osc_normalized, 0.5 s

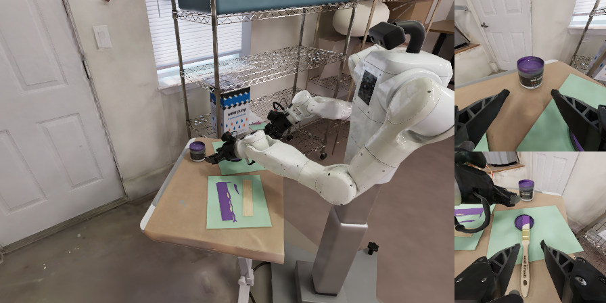R 375 -211 79, 72 11 -69, 15 -99 1, 39. L 568 -106 54, 77 -41 -50, -47 -88 0, 85. Camera 386 803 666, 11 -83 -54, -99 -13 0

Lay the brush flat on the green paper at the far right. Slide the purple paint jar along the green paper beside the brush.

[0.035, 0.077, -0.215, 0.017, -0.004, 0.015, 0.11, 0.295, -0.159, -0.055, 0.000, 0.000, 0.000, -1.00]
